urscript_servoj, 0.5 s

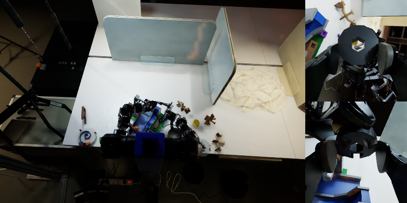R joints 20 23 -35 62 -5 27 49, 346 -21 215, 46 87 16, 83 -49 25, 58. L joints -16 -5 8 93 -69 22 66, 344 -2 224, 40 -80 -45, 7 -46 88, 58. Camera -200 -13 1278, 48 1 -88, 4 -100 1
servoj([0.3415, 0.4015, -0.6043, 1.0792, -0.0836, 0.4740, 0.8618]) # right
rq_move(79) # right
servoj([-0.2785, -0.0853, 0.1457, 1.6183, -1.2113, 0.3816, 1.1539]) # left
rq_move(79) # left

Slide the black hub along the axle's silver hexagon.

servoj([0.3385, 0.3991, -0.6041, 1.0869, -0.0838, 0.4719, 0.8533]) # right
rq_move(123) # right
servoj([-0.2684, -0.1089, 0.1335, 1.6576, -1.2175, 0.4057, 1.1785]) # left
rq_move(43) # left
